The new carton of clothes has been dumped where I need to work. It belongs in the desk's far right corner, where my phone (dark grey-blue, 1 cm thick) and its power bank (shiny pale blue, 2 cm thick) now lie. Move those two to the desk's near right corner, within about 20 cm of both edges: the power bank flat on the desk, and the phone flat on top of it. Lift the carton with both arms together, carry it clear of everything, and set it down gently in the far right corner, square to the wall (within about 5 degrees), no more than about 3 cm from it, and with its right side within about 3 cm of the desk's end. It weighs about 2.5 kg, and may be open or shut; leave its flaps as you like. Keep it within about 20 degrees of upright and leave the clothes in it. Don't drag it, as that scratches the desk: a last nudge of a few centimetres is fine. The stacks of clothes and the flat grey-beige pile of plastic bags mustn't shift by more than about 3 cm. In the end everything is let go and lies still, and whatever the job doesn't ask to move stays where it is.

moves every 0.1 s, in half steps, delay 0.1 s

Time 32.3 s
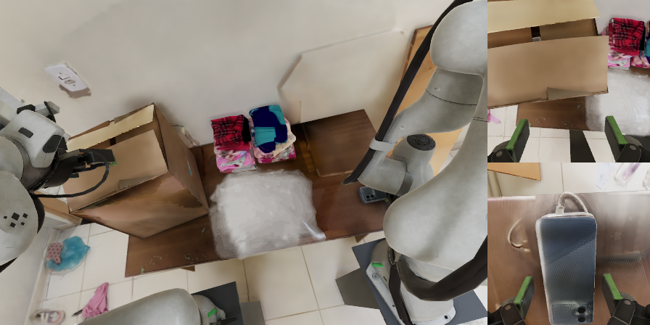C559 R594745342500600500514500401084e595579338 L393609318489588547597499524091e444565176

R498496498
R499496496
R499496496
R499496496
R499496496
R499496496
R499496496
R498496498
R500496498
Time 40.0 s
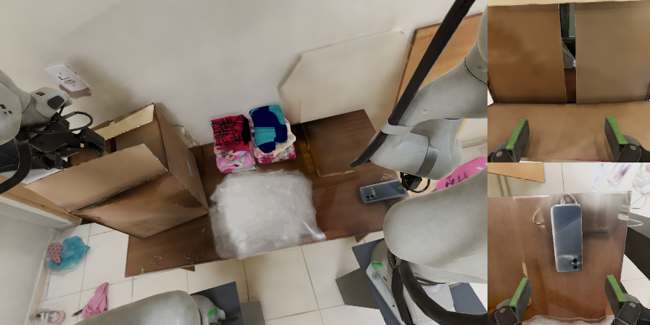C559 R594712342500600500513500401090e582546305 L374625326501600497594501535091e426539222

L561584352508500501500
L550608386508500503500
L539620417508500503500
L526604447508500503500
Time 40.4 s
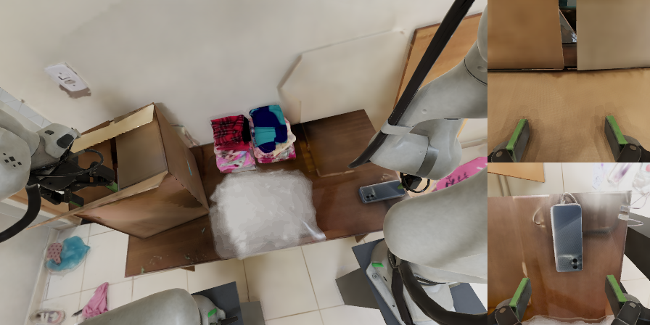C559 R594712342500600500513500401090e582546305 L382635307502600497594500535091e432544204

L515584466506500503500
L503540494505500505500
L491504517505500505500
L476474553505498505500
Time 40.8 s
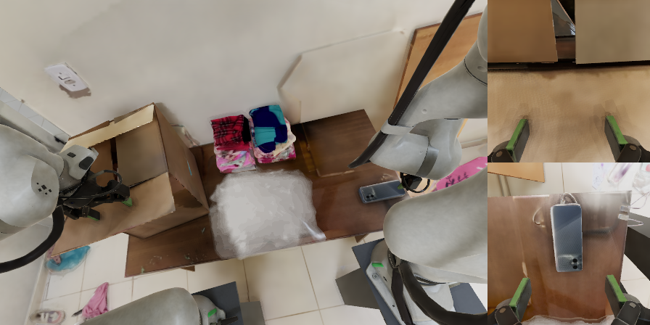C559 R594712342500600500513500401090e582546305 L384646303502600498594499535091e433545202

L465458586
L452464628
L447478660
L446508682
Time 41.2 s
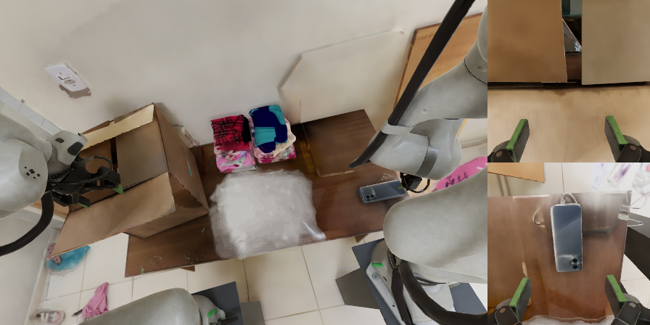C559 R594712342500600500513500401090e582546305 L378639313498600501594501535091e431543209

L445530690
L449544676497500493500
L453546659499500494500
L465536622
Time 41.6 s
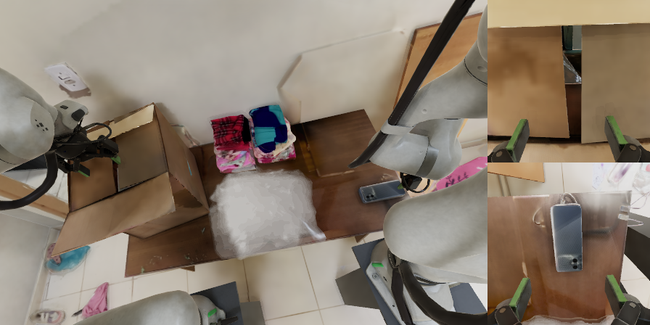C559 R594712342500600500513500401090e582546305 L370641337498600499594503535091e422538234

L474524593503502494500
L487510557505502495500
L499500532505502495500
L506496515507504493500
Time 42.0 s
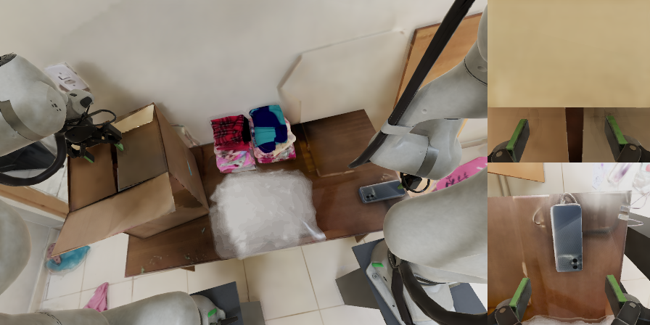C559 R594712342500600500513500401090e582546305 L364646350497600497593504536091e418540250

L511494506505504493500
L512496504505504493500
L512496502505502493500
L510498502505502495500
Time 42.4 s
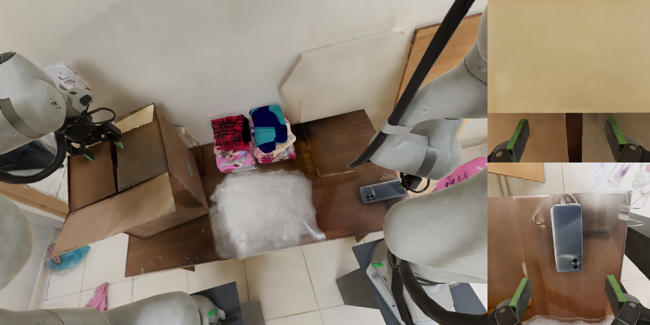C559 R594712342500600500513500401090e582546305 L365645351498600498593503536091e417540251

L506498499
L503498496
L501498496
L499498496
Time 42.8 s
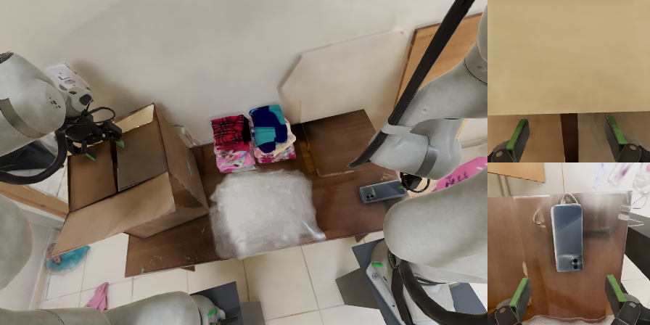C559 R594712342500600500513500401090e582546305 L366645352500600499594501535091e417540251

L499498496
L501500496
L501500496
L503502496
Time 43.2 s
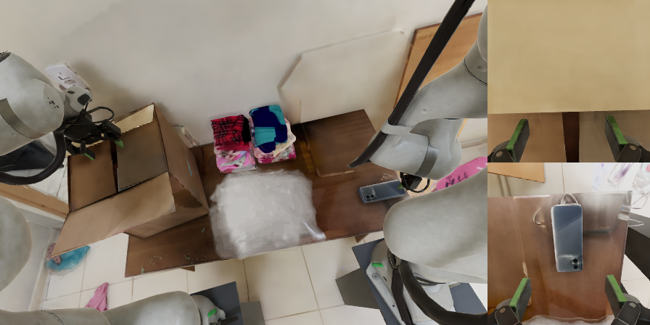C559 R594712342500600500513500401090e582546305 L365645352500600500594500535091e417540251

L503502496
L502502498
hold
hold
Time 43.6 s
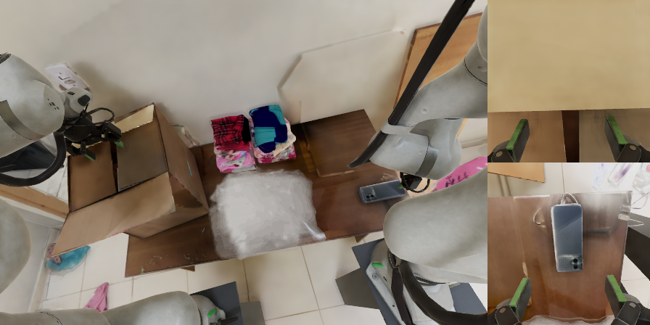C559 R594712342500600500513500401090e582546305 L365645351500600500594500535091e418540250

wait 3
L496504512
L490506523
L487502534
L483498544502500500500
L478484553504500501500
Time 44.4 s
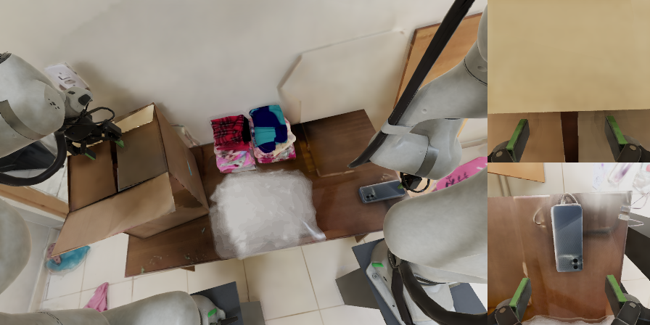C559 R594712342500600500513500401090e582546305 L366645352500600501594500535091e418540251

L475472557508500503500
L472460566513500506500
L469450572519500507500
L465444584525500510500
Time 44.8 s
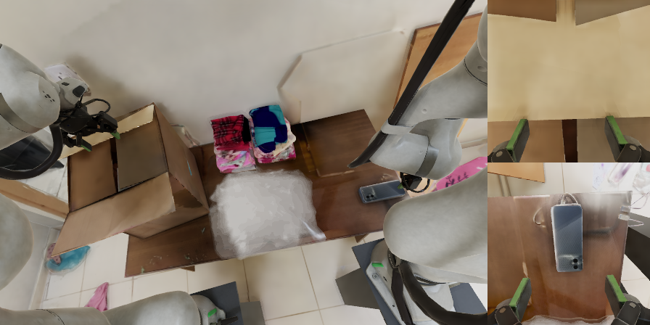C559 R594712342500600500513500401090e582546305 L363640359497600507594500535091e417540252

L462440591529500510500
L460440601530500513500
L457444609532500513500
L456458615530500513500
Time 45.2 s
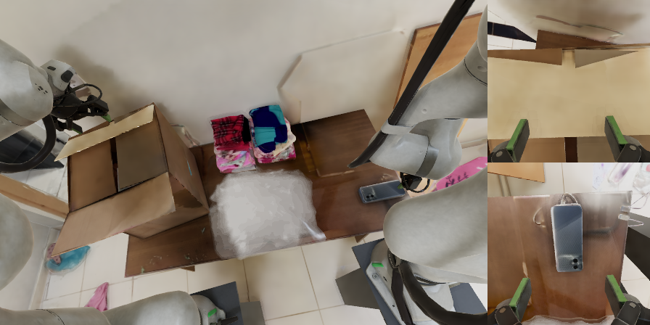C559 R594712342500600500513500401090e582546305 L358630371491597524594500535091e417540252

L456472619529500510500
L460490605521500509500
L464502590515500506500
L485512548508500501500
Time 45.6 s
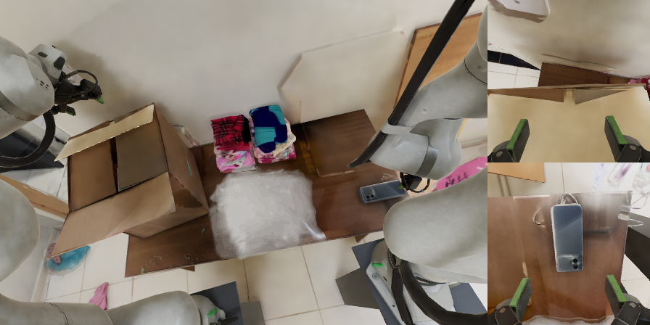C559 R594712342500600500513500401090e582546305 L354623384486591539593500535091e417541255

L504514515505502497500
L533518469503502492500
L557522432504500488500
L585534394506500485500
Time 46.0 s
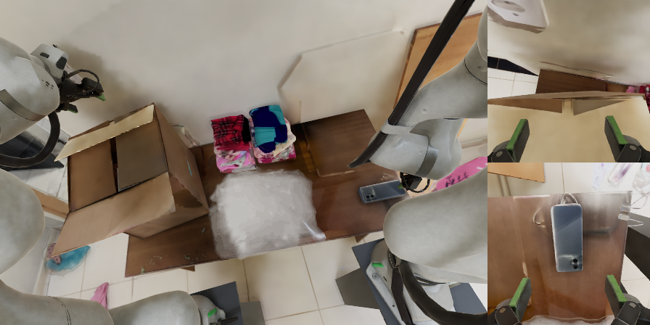C559 R594712342500600500513500401090e582546305 L354625386487590542593497536091e416541256

L607542367507500481500
L611552371509502479500
L607562385510502477500
L583556418507502483500
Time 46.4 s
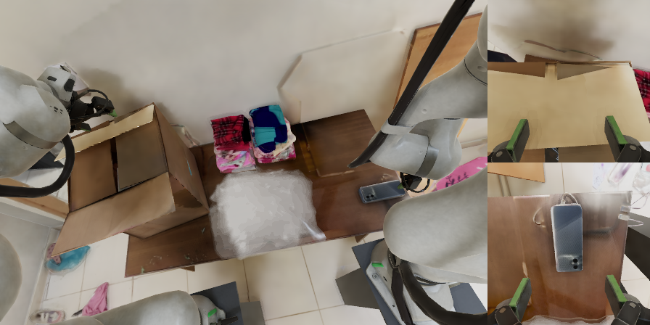C559 R594712342500600500513500401090e582546305 L366631370495589545592487536091e420538243

L565550447504502486500
L540530476503500492500
L523514493
L514502504
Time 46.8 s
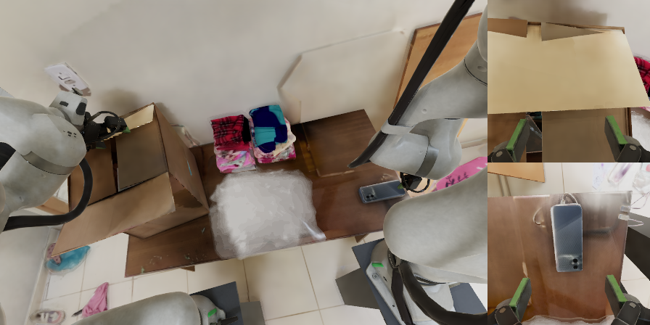C559 R594712342500600500513500401090e582546305 L375639361500588547591481536091e423538234

L511498506
L509496507
L509496507
L509496505
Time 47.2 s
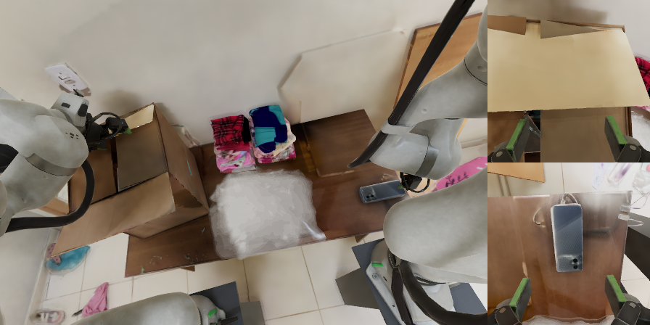C559 R594712342500600500513500401090e582546305 L375639361500588547591480536091e423538234

L505496505
L502496502
L500498502
hold
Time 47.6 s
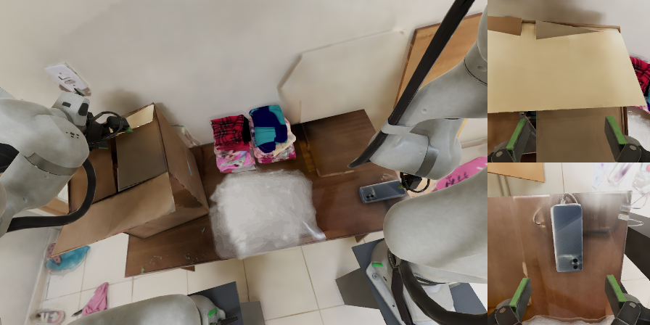C559 R594712342500600500513500401090e582546305 L376639361501588548591479535091e422538234

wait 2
L501514496489502504500
L500530490480504511500
L500548484467504517500
L497562479458502522500
L488560488462498521500
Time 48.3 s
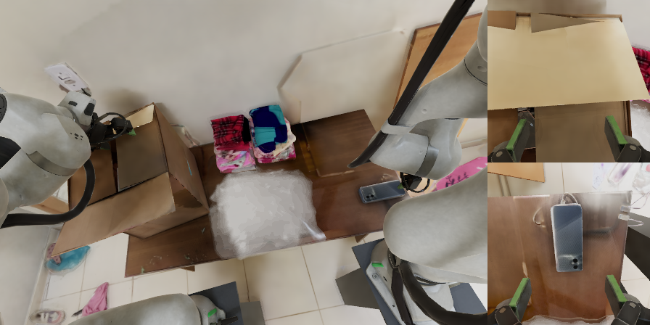C559 R594712342500600500513500401090e582546305 L378641359499591541593486533091e423538234

L480552501469498518500
L473538516478496511500
L470528524485496508500
L469520528489496506500
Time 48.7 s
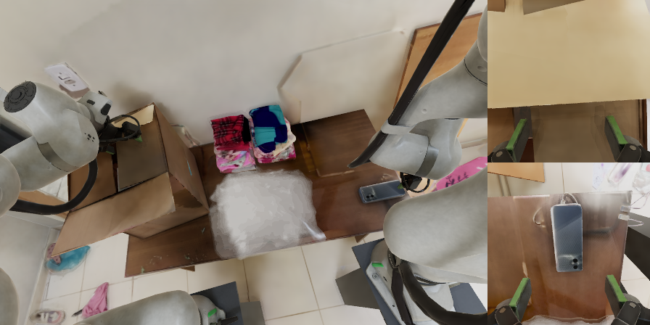C559 R594712342500600500513500401090e582546305 L379647358493595530594496533091e423538239

L469516530491494505500
L471514528491494505500
L471512528491494505500
L473504530491494505500
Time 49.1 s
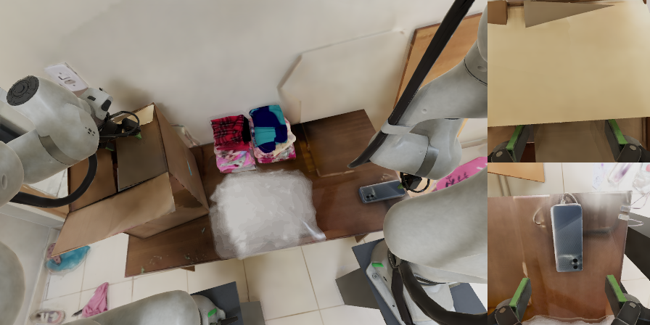C559 R594712342500600500513500401090e582546305 L377647362493595529594497533091e422538243

L473496530491496503500
L473486530491496503500
L471480532493496503500
L470474536493496505500
